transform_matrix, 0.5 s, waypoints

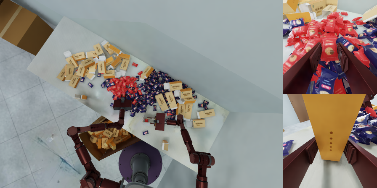R 499 90 45, -21 93 -30, 98 21 -1, 40. L 658 390 80, 76 24 -60, 30 -95 0, 29. Camera 585 188 1441, 10 3 -99, 29 -96 0
right matrix: -0.053 0.977 -0.208 0.499 0.294 0.214 0.931 0.090 0.954 -0.012 -0.299 0.045; gripper: 0.040
left matrix: 0.568 0.305 0.764 0.658 0.183 -0.952 0.244 0.390 0.802 0.001 -0.597 0.080; gripper: 0.029

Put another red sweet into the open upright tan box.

right matrix: -0.051 0.977 -0.208 0.499 0.295 0.213 0.931 0.090 0.954 -0.014 -0.299 0.045; gripper: 0.038
left matrix: 0.567 0.305 0.765 0.658 0.183 -0.952 0.244 0.391 0.803 0.002 -0.596 0.098; gripper: 0.024
